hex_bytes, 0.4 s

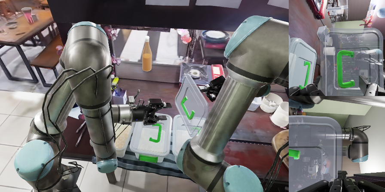R 233 505 569, -96 -18 -20, 17 -98 4, 2. L 102 616 543, 96 19 21, 18 -98 4, 73. Camera 899, 0 69 72, 100 0 0

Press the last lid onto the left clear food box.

8018037FC800800800FEF7F8809A2882F7FE7FC9CC
